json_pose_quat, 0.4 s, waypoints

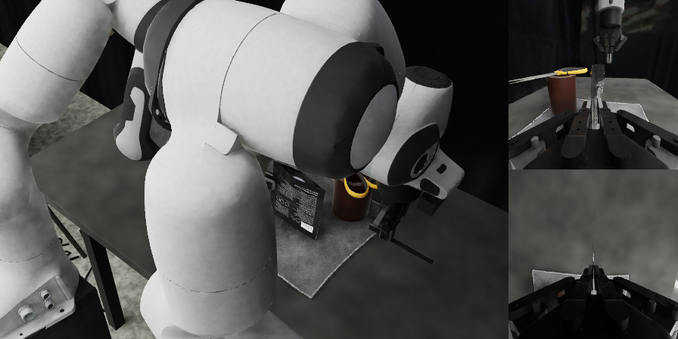R 432 -229 156, 0 1 -100, -100 0 0, 2. L 445 55 96, 17 -98 -6, -98 -17 0, 7. Camera -252 -496 941, 56 48 -68, 65 -76 0
{"right": {"position": [0.432, -0.229, 0.156], "rotation": [0.003, -0.708, 0.706, 0.006], "gripper": 0.002}, "left": {"position": [0.445, 0.055, 0.096], "rotation": [0.440, 0.559, -0.469, 0.524], "gripper": 0.007}}

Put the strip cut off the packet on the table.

{"right": {"position": [0.439, -0.246, 0.060], "rotation": [0.004, -0.709, 0.706, 0.004], "gripper": 0.000}, "left": {"position": [0.445, 0.054, 0.093], "rotation": [0.437, 0.560, -0.469, 0.524], "gripper": 0.000}}
